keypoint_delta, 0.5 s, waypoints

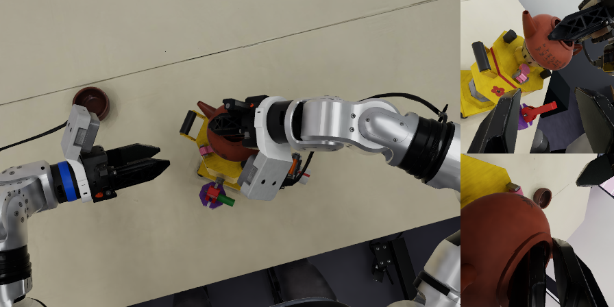R -16 616 171, -72 68 14, -69 -72 -3, 7. L -97 621 130, 91 26 31, 40 -75 -53, 44. Camera 833, 0 98 21, 100 0 0

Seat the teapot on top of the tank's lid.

R490484500525521500512518501 L500500500498503503502496498
